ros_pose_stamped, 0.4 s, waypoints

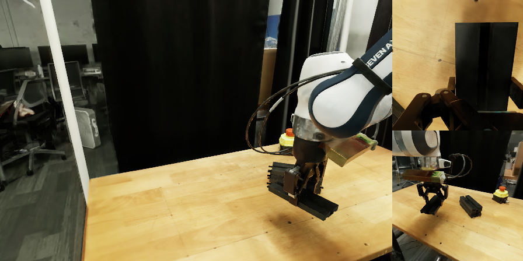R 389 -8 93, 0 1 -100, -5 100 1, 64. Camera 88 495 480, 79 -51 -35, -55 -83 -3
pose: {position: {x: 0.3887, y: -0.0083, z: 0.0932}, orientation: {x: -0.025, y: 1.000, z: 0.007, w: 0.002}}
gripper: {position: 0.0637}

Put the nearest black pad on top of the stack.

pose: {position: {x: 0.3854, y: -0.0142, z: 0.0978}, orientation: {x: -0.020, y: 1.000, z: 0.001, w: -0.003}}
gripper: {position: 0.0240}
